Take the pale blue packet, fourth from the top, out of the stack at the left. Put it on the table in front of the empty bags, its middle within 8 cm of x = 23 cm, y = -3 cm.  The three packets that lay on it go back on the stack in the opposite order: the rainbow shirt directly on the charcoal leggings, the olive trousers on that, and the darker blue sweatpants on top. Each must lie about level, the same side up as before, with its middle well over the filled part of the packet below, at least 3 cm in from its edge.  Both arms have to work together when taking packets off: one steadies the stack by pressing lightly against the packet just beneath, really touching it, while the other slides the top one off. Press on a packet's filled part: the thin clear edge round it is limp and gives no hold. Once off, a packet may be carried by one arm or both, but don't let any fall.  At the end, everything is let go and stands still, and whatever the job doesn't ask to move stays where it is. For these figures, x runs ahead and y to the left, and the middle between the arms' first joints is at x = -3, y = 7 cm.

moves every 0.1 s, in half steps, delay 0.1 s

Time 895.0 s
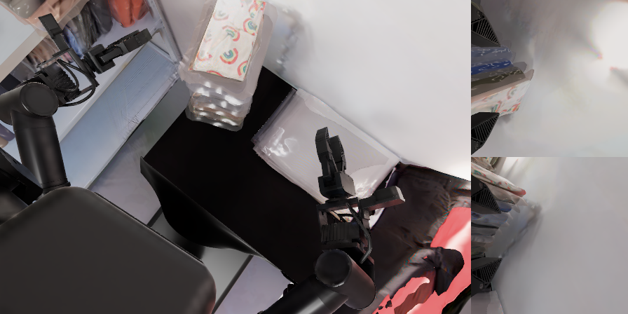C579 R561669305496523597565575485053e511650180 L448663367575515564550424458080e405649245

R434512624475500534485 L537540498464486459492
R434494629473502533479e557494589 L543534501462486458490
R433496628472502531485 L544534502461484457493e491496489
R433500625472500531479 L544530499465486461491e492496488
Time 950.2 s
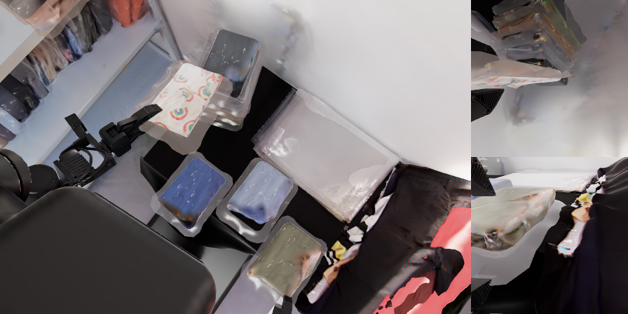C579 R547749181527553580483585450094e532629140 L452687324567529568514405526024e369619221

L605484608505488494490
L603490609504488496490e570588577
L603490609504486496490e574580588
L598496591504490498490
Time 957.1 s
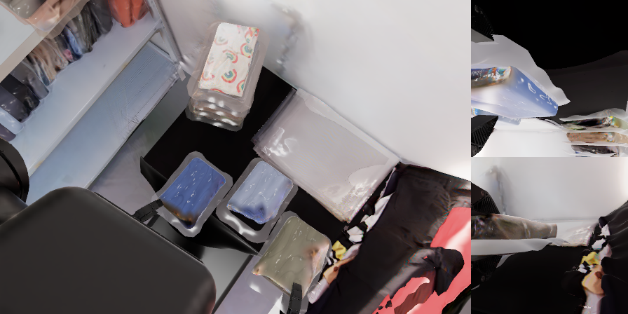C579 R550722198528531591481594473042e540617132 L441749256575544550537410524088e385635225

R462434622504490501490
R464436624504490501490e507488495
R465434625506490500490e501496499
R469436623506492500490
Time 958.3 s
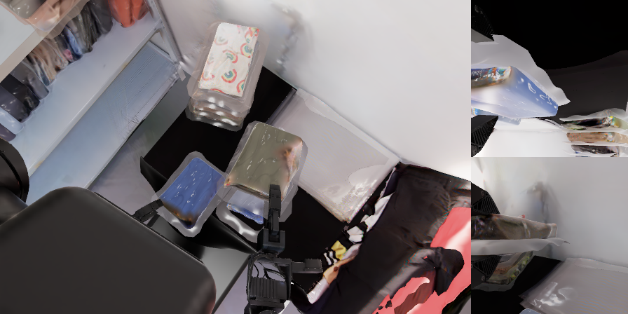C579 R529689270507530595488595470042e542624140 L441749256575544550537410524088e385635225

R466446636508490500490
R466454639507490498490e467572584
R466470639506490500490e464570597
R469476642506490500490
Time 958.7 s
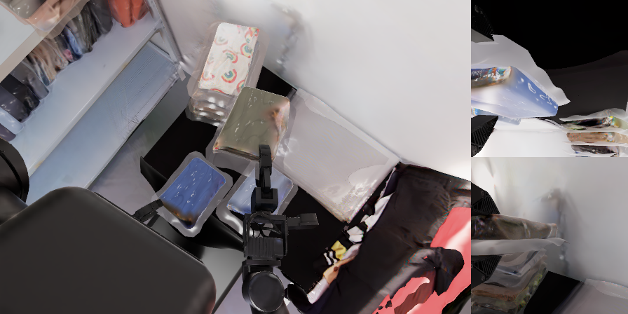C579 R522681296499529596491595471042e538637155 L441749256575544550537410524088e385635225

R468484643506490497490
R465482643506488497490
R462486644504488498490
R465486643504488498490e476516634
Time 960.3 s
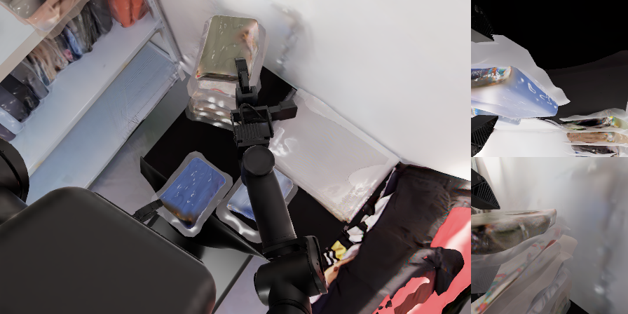C579 R506693358484540590503592460070e530641218 L441749256575544550537410524088e385635225

R498502482485498492509e527494497
R501494466e534502474
R504502447
R506502443
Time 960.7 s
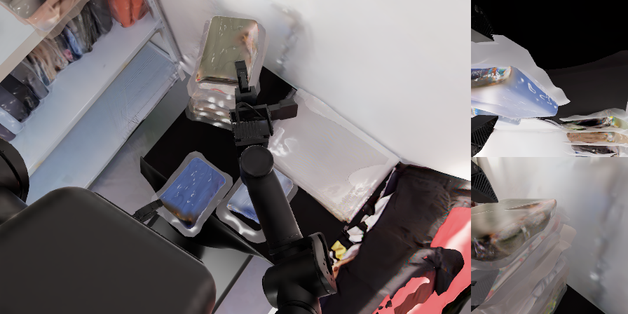C579 R506694354486548587507588453081e534640216 L441749256575544550537410524088e385635225

R512502433
R520502421
R533502403
R541498392
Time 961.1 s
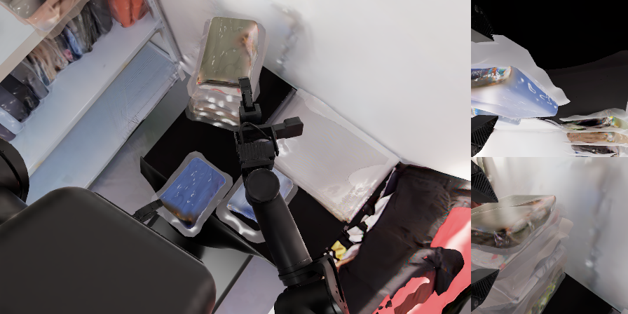C579 R510693340485548587508588453081e540642203 L441749256575544550537410524088e385635225

R548500384
R546498383
R546498383
R548498381e530462387
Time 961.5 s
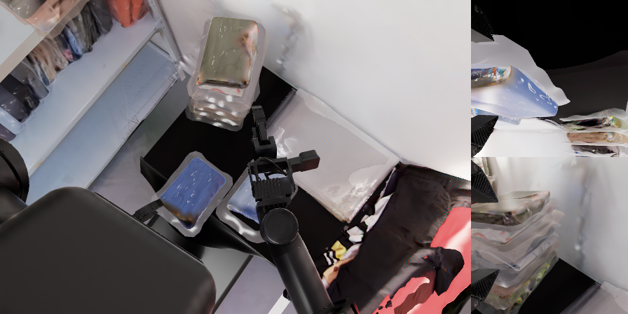C579 R519692318485547587508588453081e550639182 L441749256575544550537410524088e385635225

R548498381e524454390
R546500380
R546500380
R545500382
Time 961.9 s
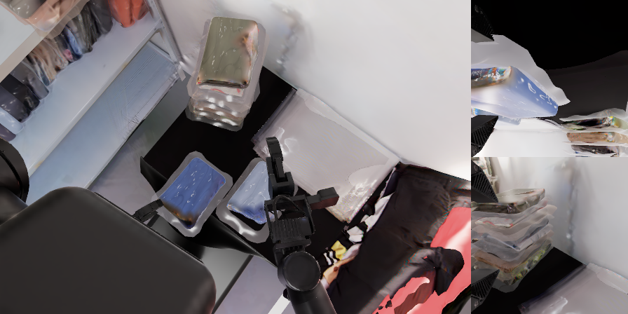C579 R529690295485547587507588454081e557628161 L441749256575544550537410524088e385635225

R548500381
R548500381
R539502398e524412452
R530504414e520426466
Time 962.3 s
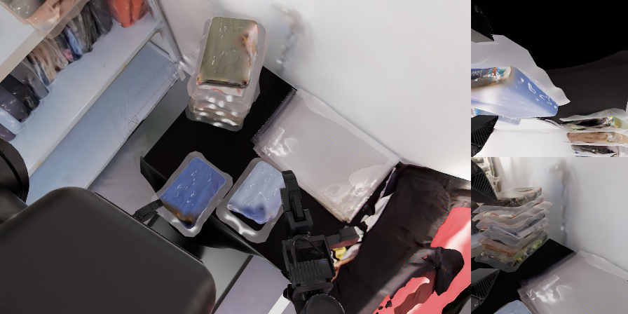C579 R539689273485547587508588454081e564611148 L441749256575544550537410524088e385635225

R514504448
R507506474
R501500493
hold
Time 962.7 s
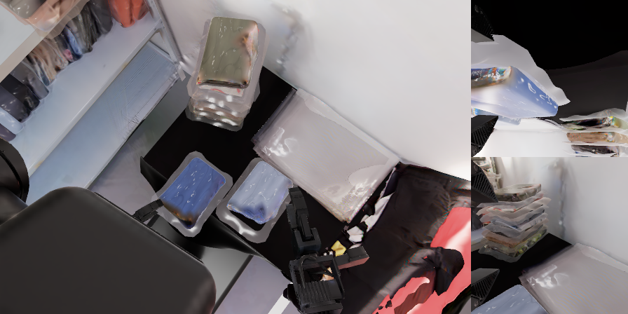C579 R542689264485548587508588453081e567602144 L441749256575544550537410524088e385635225

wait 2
L506504505
L513508509
L528518520
L540524528
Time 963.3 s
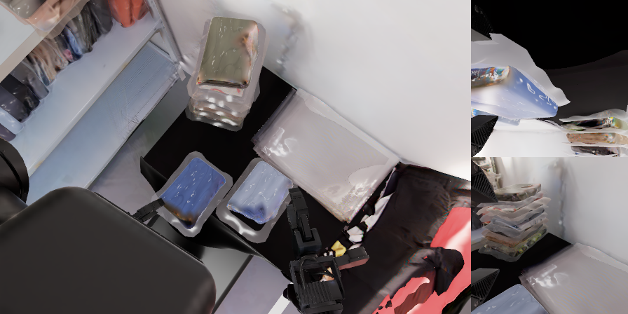C579 R542689263485548586508588453081e567602144 L443750257575544550537410524088e386636226

L551526536
L553526537
L541512529501500496492
L528498523502500491492e514516529
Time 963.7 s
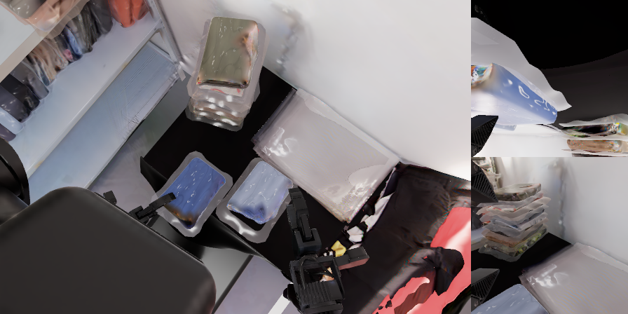C579 R542689263485548586508588452081e567602144 L451755263575544550536410524087e392641230

L505474510503500484473e493504520
L492456500506502478476
L479446497506500478462
L477444495503498481472
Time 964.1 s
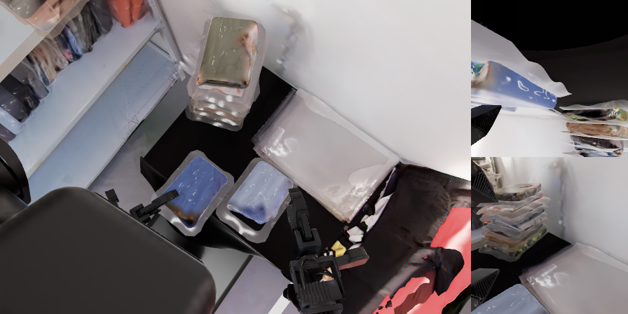C579 R542689263485548586508588452081e567602144 L453748264579532552524405522061e392642232

L480446498504498487471
L486450498503500494482
L490464499501500499486
L492476500501500499486
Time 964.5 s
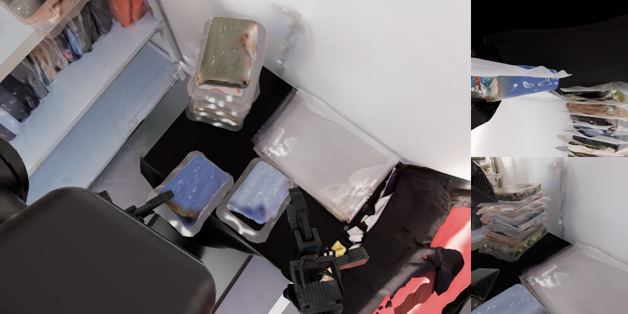C579 R542689263485548586508588452081e567602144 L451738263581525552516404521038e385637230

L494490503501500499486
L497496506
L497496506
L497498506
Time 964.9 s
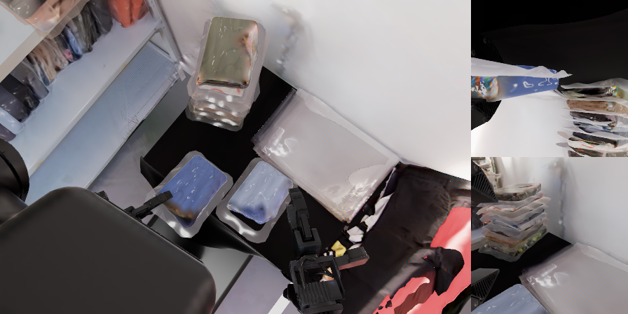C579 R542689263485548586508588452081e567602144 L450736263581525552516404521038e383636229

L497498506
L497498506
L499498504
hold
hold
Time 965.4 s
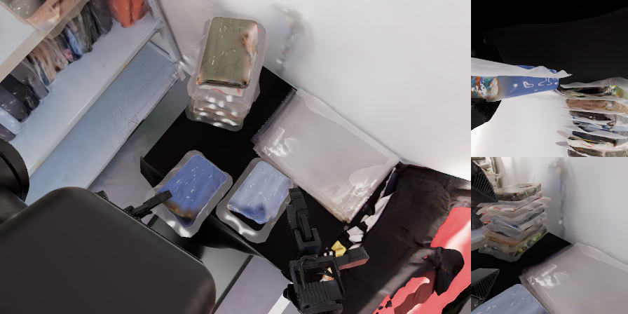C579 R542689263485548586508588452081e567602144 L450736263581524553516403521038e382635229

hold
L502484504
L503470506
L504438520499498501490
L509410532499496501490
L514388550500494500490
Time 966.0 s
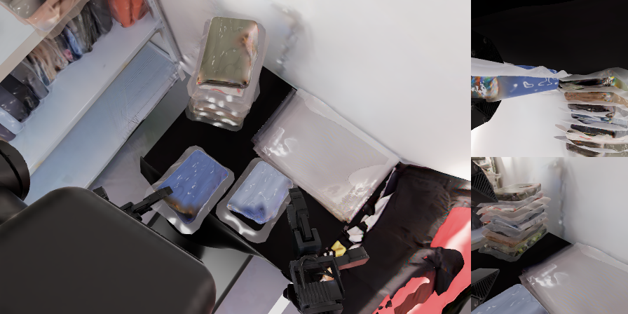C579 R542689263485548586508588452081e567602144 L452727267581525553516403521038e375630228

L517386559500494500490
L520382567501492499490
L522384568500492500490
L522384568500492500490e469444483
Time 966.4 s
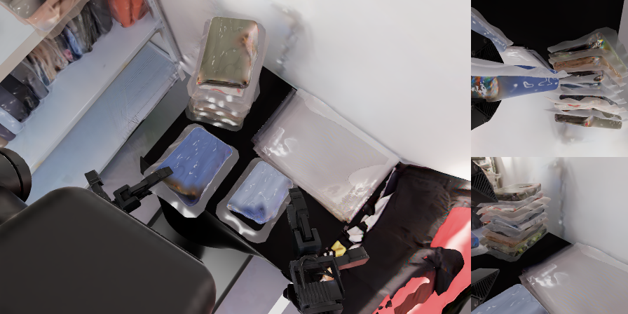C579 R542689263485548586508588452081e567602144 L457705281578525558515403521038e364617227

L523384570500494500490e478450483
L522390574500492500490
L525394577501492499490
L531414588501490499490
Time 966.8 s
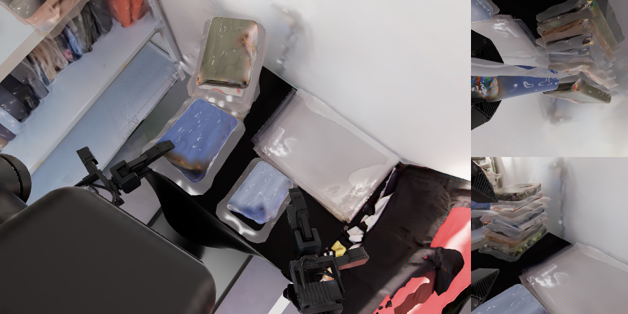C579 R542689263485548586508588452081e567602144 L462683296575525561514404523038e360609225

L536428597501490499490
L541448615501488499490
L546460625503488497490e548582519
L549472633506486497490e564598528
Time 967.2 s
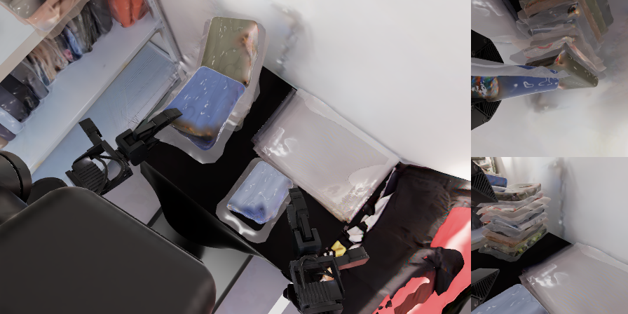C579 R542689263485548586508588452081e567602144 L469672315570527566513404525038e362615229

L548480641506484497490
L551486640503484497490
L555484636503486497490
L550488626503488497490
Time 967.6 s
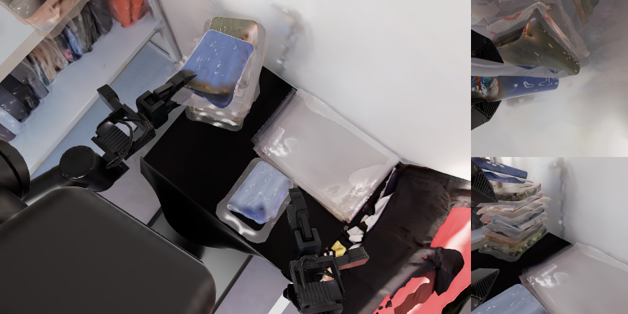C579 R542689263485548586508588452081e567602144 L477671341563527573511404525038e375633238

L547494618503488497490
L534516582503492497490
L524530548
L512542519499500501514
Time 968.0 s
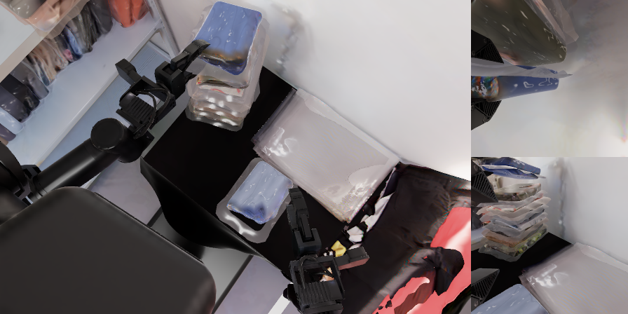C579 R542689263485548586508588452081e567602144 L484672361558524578508403524038e388643250

L509538508497500503500
L510528504493500507519
L510524504489502512512
L513522506485502519521
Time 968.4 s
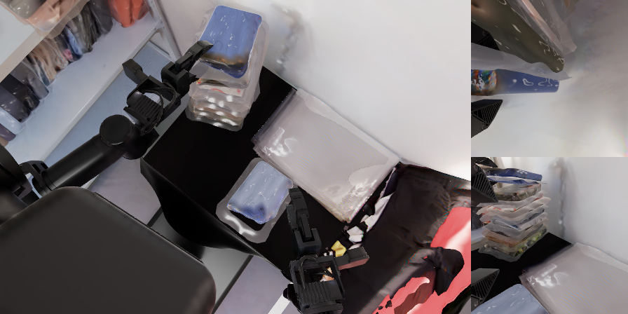C579 R542689263485548586508588452081e567602144 L486679363557529577512405528054e391645253

L513524506480502528517
L507510495484502521517e500500530
L495500485491502513509e488494513
L480506466495502509505
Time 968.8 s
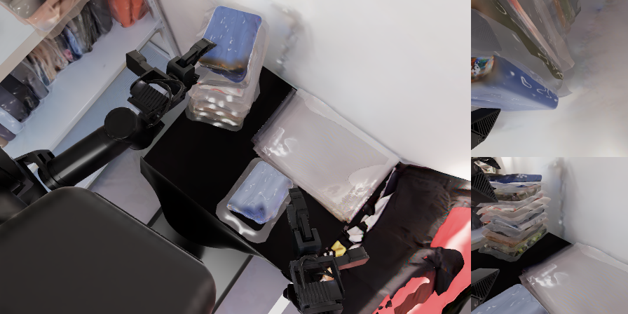C579 R542689263485548586508588452081e567602144 L487683363552546572526411538075e392645258

L471506455
L465508447
L459504447
L448494432
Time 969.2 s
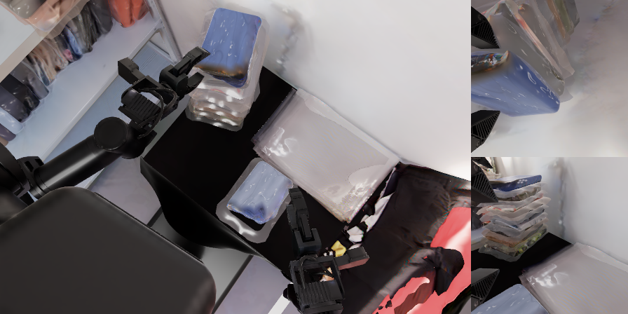C579 R542689263485548586508588452081e567602144 L482682355552548571528412538078e385642252

L438486420
L436482415e445448418
L439482421e451442420
L458492446
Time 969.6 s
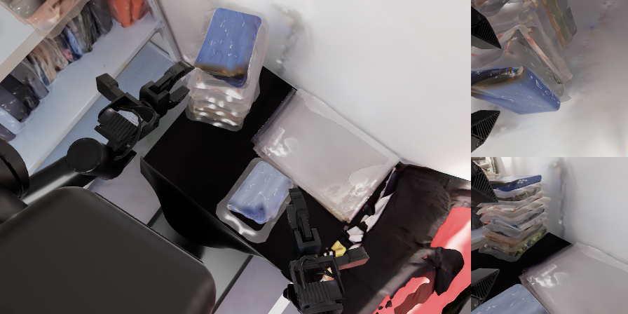C579 R542689263485548586508588452081e567602144 L472677342552547571528412538078e376635241

L476504467
L489504488
L493504496
L496504499
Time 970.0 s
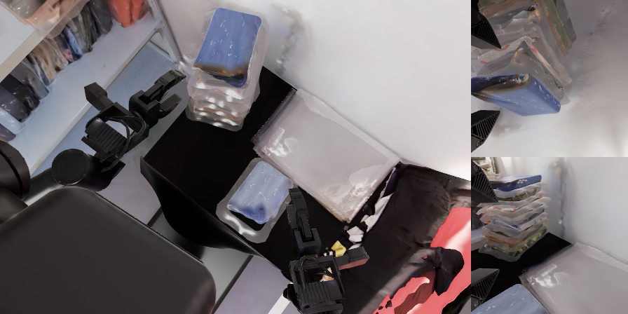C579 R542689263485548586508588452081e567602144 L468676336552548571529412539078e372630235

L496506499
L497506497
L497506497
L497506497
L497504497
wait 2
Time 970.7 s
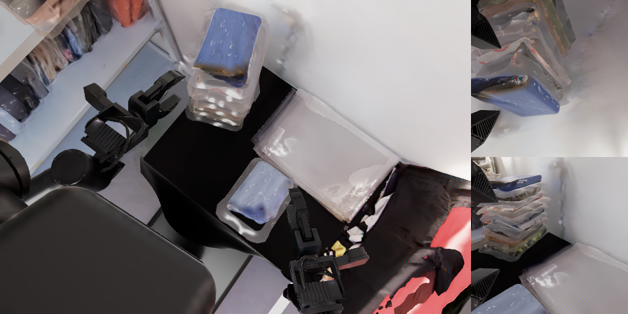C579 R542689263485548586508588452081e567602144 L467676336551549571529413539078e372630235

hold
hold
hold
hold
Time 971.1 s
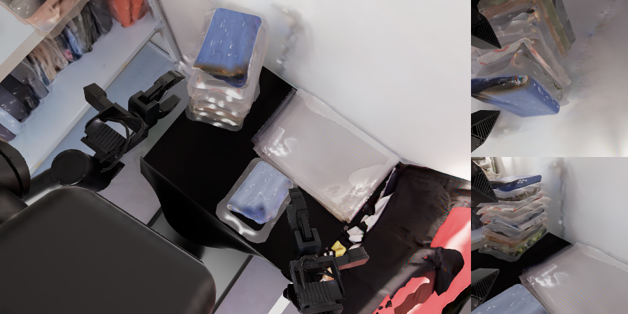C579 R542689263485548586508588452081e567602144 L467676336551549571529413539078e372630235

hold
hold
hold
hold
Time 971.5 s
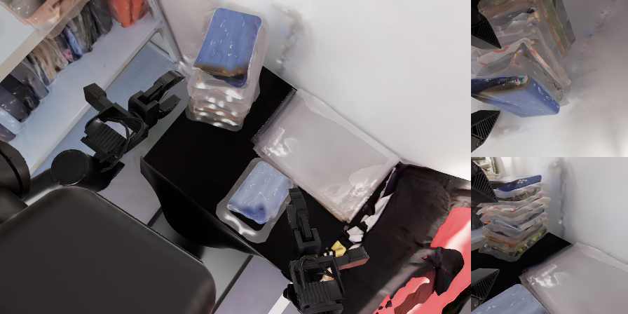C579 R542689263485548586508588452081e567602144 L467676336551549571529413539078e372630235

hold
hold
hold
hold
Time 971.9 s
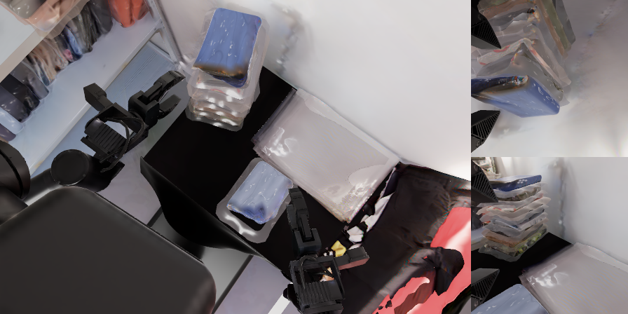C579 R542689263485548586508588452081e567602144 L467676336551549571529413539078e372630235

done
